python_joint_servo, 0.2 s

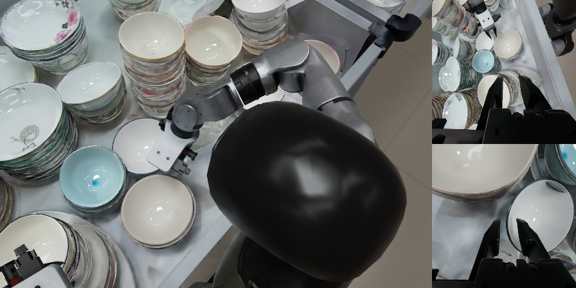R joints -76 -47 80 -5 27 35 37, 286 -29 60, 13 39 -91, 95 21 22, 26. L joints -64 120 -58 -2 -54 -31 -83, 195 222 256, 14 -57 -81, -92 24 -32, 25. Camera 21 116 759, 28 -31 -91, -74 -67 0
right.servo_j([-1.331, -0.818, 1.392, -0.088, 0.478, 0.619, 0.650])
right.gripper.move(0.026)
left.servo_j([-1.109, 2.097, -1.020, -0.043, -0.950, -0.538, -1.453])
left.gripper.move(0.025)

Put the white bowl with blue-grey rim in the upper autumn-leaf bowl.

right.servo_j([-1.323, -0.808, 1.396, -0.075, 0.478, 0.618, 0.635])
right.gripper.move(0.000)
left.gripper.move(0.026)
